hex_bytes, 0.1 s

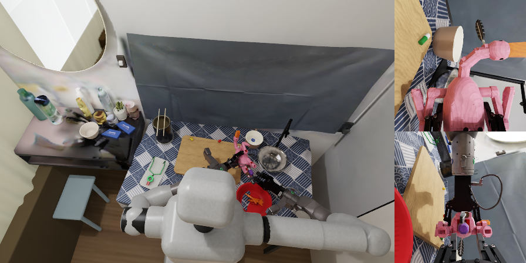R 301 1089 466, -75 6 65, 13 -96 24, 32. L 239 1115 590, 76 25 59, 13 -96 25, 62. Camera 1243, 0 83 56, 100 0 0

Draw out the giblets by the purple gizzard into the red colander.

7FE7FF8568008008008927FB7F7800800800800B2F
